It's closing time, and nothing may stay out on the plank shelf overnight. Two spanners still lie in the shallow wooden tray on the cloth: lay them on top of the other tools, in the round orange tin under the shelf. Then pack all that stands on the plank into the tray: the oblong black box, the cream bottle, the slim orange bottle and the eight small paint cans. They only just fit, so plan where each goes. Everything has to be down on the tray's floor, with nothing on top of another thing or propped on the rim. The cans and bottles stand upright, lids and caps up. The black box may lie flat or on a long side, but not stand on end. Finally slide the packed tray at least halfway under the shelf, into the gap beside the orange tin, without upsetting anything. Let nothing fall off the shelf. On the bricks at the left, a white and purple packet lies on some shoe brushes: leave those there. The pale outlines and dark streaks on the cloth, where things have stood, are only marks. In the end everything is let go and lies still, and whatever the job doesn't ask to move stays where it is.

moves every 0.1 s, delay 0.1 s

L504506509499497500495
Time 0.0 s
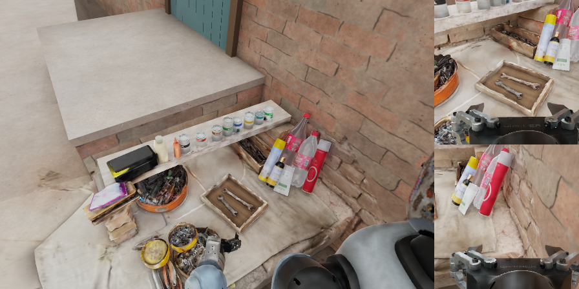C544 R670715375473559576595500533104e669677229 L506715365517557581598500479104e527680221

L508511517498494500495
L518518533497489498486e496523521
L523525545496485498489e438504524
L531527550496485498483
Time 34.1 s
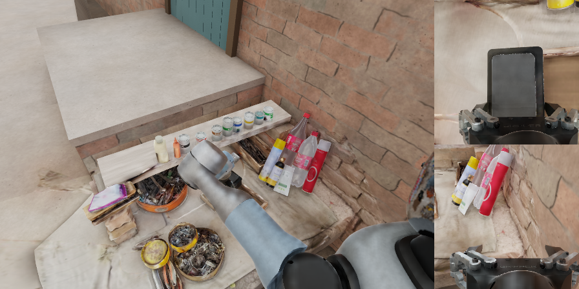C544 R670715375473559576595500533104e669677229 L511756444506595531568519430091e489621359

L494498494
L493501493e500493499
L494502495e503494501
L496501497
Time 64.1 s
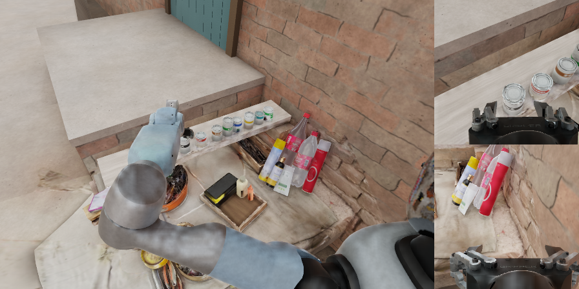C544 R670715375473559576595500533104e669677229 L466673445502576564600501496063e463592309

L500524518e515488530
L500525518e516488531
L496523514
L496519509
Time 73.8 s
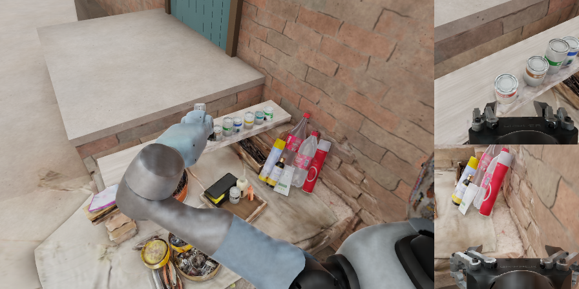C544 R670715375473559576595500533104e669677229 L488681450503578563600500495062e467591320

L493493505e507489503
L497496503e506490503
L498499501
hold
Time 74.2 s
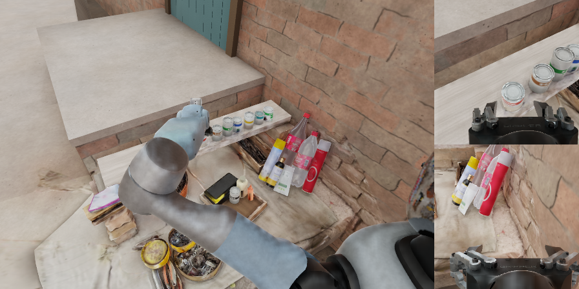C544 R670715375473559576595500533104e669677229 L484677453502577564600501496062e469588321

hold
hold
L500505504
L500510508
L500518514
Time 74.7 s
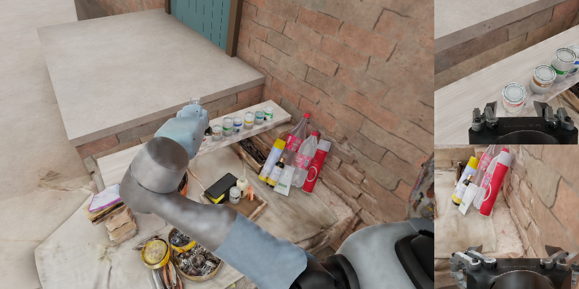C544 R670715375473559576595500533104e669677229 L484678454502577564600501496062e470588323

L500523519501500500500e513501525
L500524518e514502526
L498523514
L497517511
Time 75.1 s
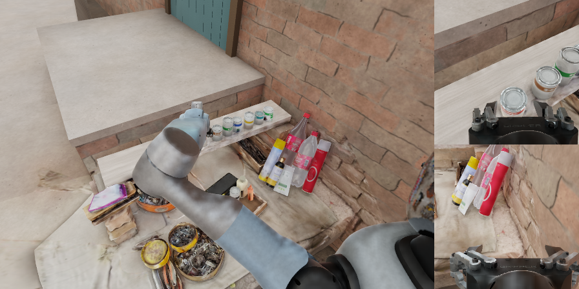C544 R670715375473559576595500533104e669677229 L484685461502576565600501496062e474589331

L499512509
L500507506
L501504504
L500502502500500500474
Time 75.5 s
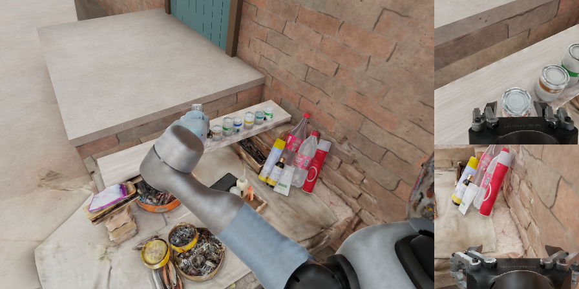C544 R670715375473559576595500533104e669677229 L484690464502576565600501496062e476591335

L501501501500500500474
L501501500500500500481
L500501500500500500488
L500500500500500500488
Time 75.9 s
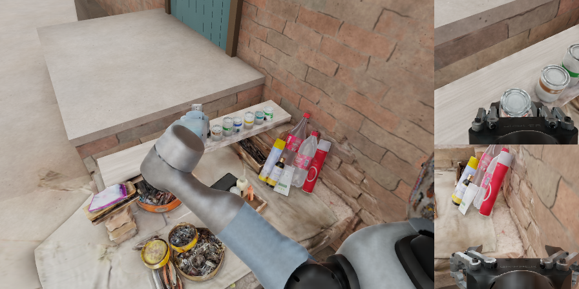C544 R670715375473559576595500533104e669677229 L484690465502576565600501496049e476591336

L501501500500500500488e503497502
L500501500e503497502
hold
hold
hold
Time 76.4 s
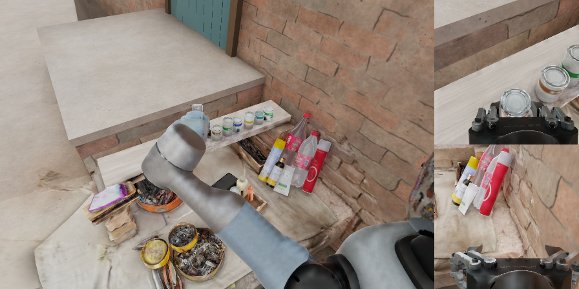C544 R670715375473559576595500533104e669677229 L484690465502576565600501496049e476590335

L500493495
L500485492
L508478479
L517475468501499500490
L530492455500499499490
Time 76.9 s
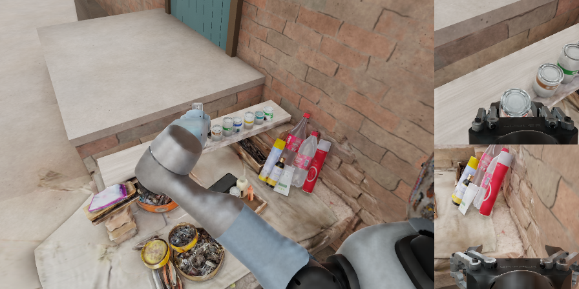C544 R670715375473559576595500533104e669677229 L485685458501577564600502497049e474587330

L537507450500498499490
L537530450
L534542456500498499490
L528553459499497499490
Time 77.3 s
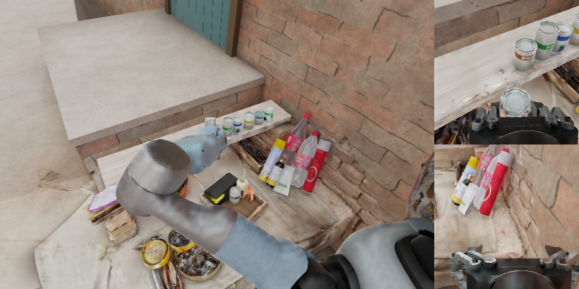C544 R670715375473559576595500533104e669677229 L496690440499576565600501501049e469587320

L528559460498498498490
L525561462499498499490e494527515
L524562462499497499490e496531520
L525564463498497498490
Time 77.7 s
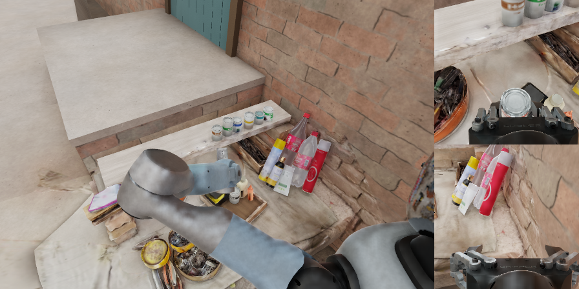C544 R670715375473559576595500533104e669677229 L506713426497576565600500505049e467595324

L524563465498498499490
L520554472499498500490
L516545477
L511528486e503522512
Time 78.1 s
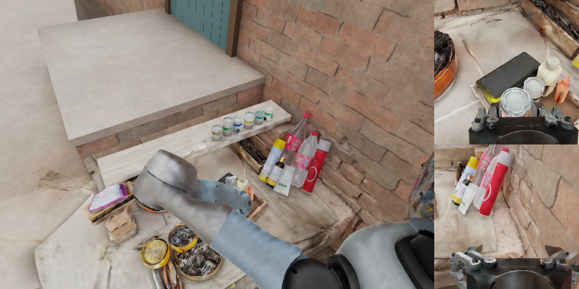C544 R670715375473559576595500533104e669677229 L514735413495577563600499509049e469606335

L505518491499499500490e500516505
L501506499
hold
L499498503
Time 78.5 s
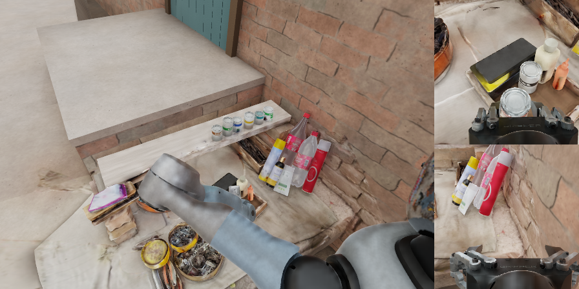C544 R670715375473559576595500533104e669677229 L516742409495578562600499509049e470612338

L500499503
L500499503
L500499502
hold
hold
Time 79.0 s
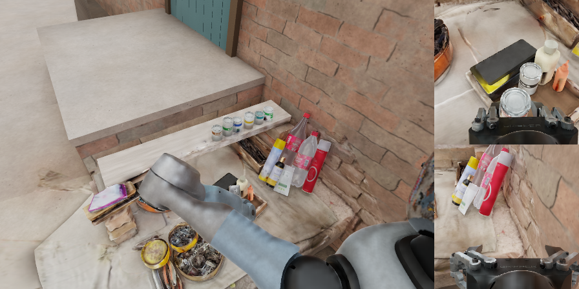C544 R670715375473559576595500533104e669677229 L516742410495578563600499510049e470612339

L498505514
L498511527
L497513533
L497513529501499500490
L497509518
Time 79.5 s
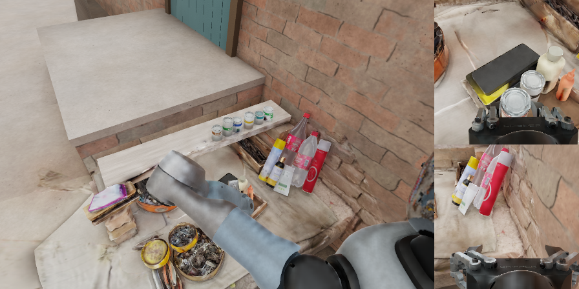C544 R670715375473559576595500533104e669677229 L516745418495578563600499510049e473614343

L499512510
L500516505
L500513503
L500511502
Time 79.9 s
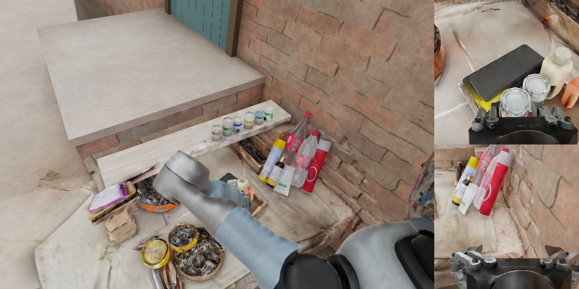C544 R670715375473559576595500533104e669677229 L515751424494577563599499511049e476619347

L501510503e500510501
L501510502e500510500
L499508501
L498504501
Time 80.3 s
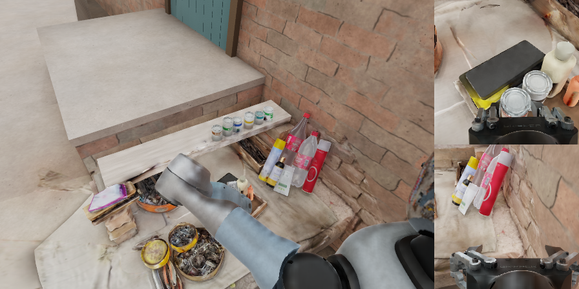C544 R670715375473559576595500533104e669677229 L515754425494577563599499511049e476622348

L501504501
L502505501
L501506501
L500506501
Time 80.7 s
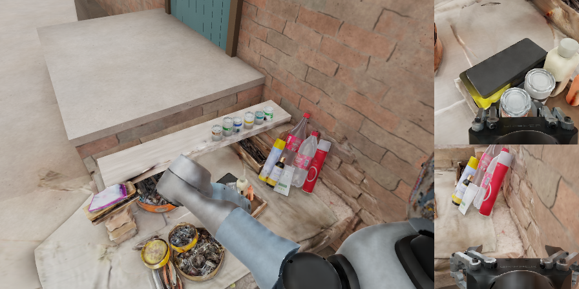C544 R670715375473559576595500533104e669677229 L515756425494577563599499511049e477623348

L501504501
L502502500
hold
hold
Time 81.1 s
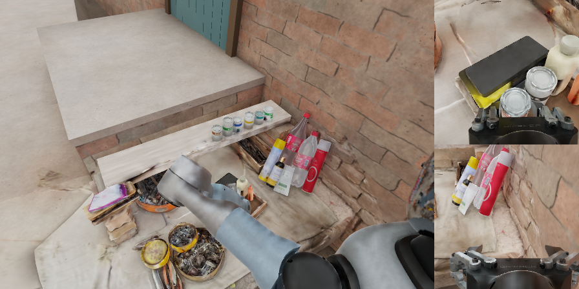C544 R670715375473559576595500533104e669677229 L514758425494577563599499511049e477624348

hold
L501500501500501500514
L501500501500501500507
L500500500500500500505
hold
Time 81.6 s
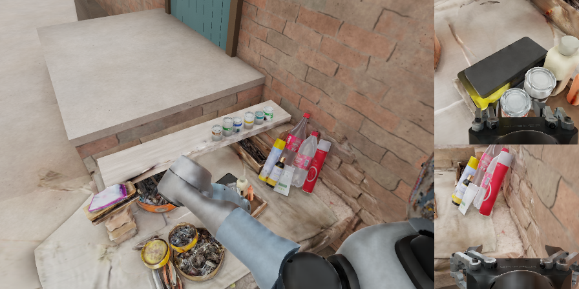C544 R670715375473559576595500533104e669677229 L515758425495577563599499510057e477624348

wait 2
L500494494
L501488489
L500475486
L500466484
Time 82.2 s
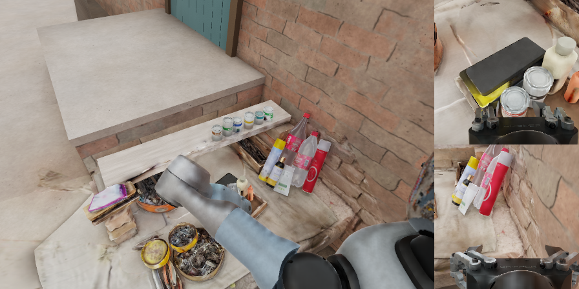C544 R670715375473559576595500533104e669677229 L515754422494577563599499510056e476621346

L498453499500502500500
L496446514
L493438527502502500500e486472471
L493438527502503500500e486477470
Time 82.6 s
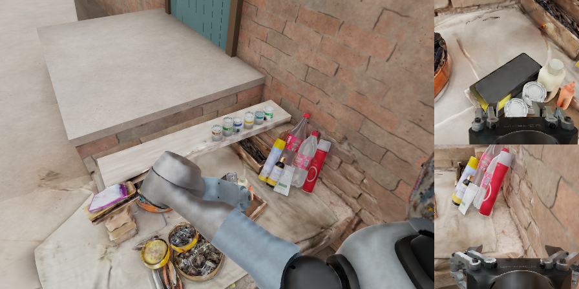C544 R670715375473559576595500533104e669677229 L514739422495578562600500509056e471612339

L492438529502502500505
L492438531502502500505
L490440534502502500506
L487442536502502500500
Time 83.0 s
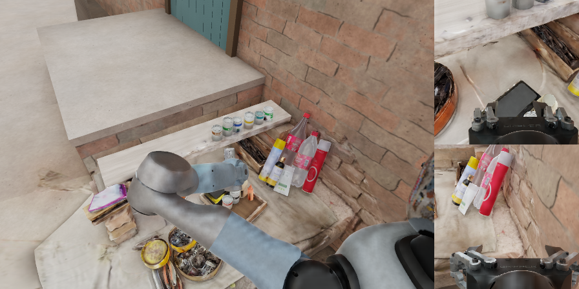C544 R670715375473559576595500533104e669677229 L511714433498578563600500503060e468602330

L486444539502502500500
L486445541502502501500
L486447544502502501500
L485448545502503500500e511487510
